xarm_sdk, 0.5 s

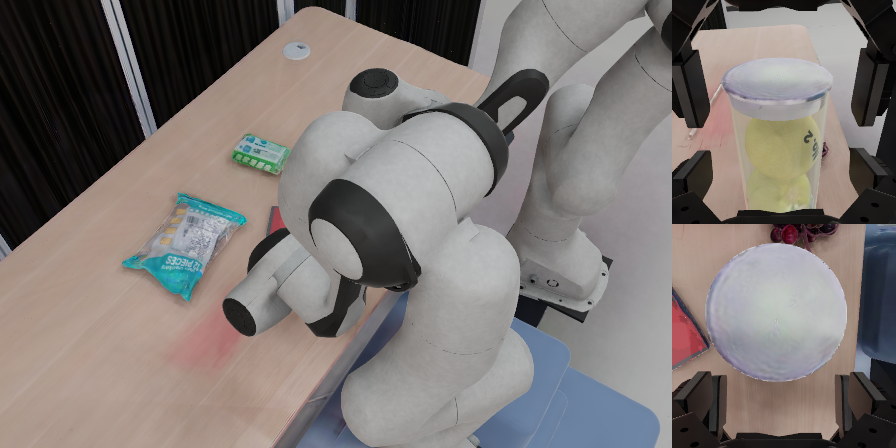R 300 -24 164, 6 6 -100, -100 4 -5, 85. L 303 -10 131, -1 -92 -40, -100 4 -5, 85. Camera -83 614 1135, 33 -50 -80, -84 -55 0
right.set_servo_cartesian([300.2, -23.8, 164.1, -177.0, 3.5, -92.3])
right.set_gripper_position(845)
left.set_servo_cartesian([302.8, -10.2, 131.2, -172.4, -66.0, -98.9])
left.set_gripper_position(849)

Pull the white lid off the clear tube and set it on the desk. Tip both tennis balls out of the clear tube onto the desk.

right.set_servo_cartesian([300.5, -63.2, 163.5, -176.9, 3.6, -92.1])
right.set_gripper_position(848)
left.set_servo_cartesian([302.7, -62.4, 107.8, -172.6, -66.0, -98.6])
